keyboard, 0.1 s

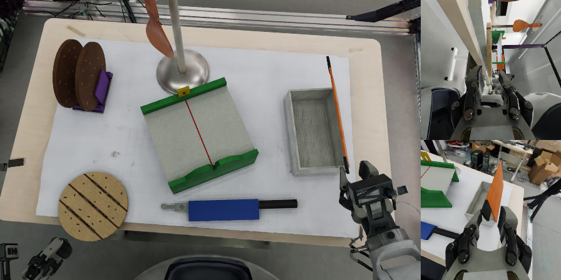R 297 748 179, -20 27 94, 95 -17 25, 35. L -355 898 35, 54 0 84, 0 -100 0, 31. Camera 906, 0 95 31, 100 0 0

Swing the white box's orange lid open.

R> d8 r1 k1 e1 j4 L> x1
